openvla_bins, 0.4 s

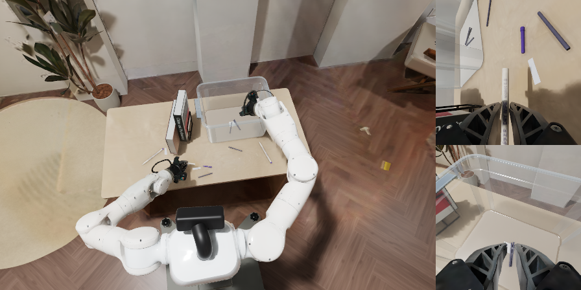R 137 -198 1348, -36 -19 91, 85 -47 24, 16. L -176 102 1418, 44 -29 85, -10 92 37, 9. Camera 1360, 0 -47 -88

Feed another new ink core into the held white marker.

138 194 94 121 127 100 46 128 128 128 128 128 128 0
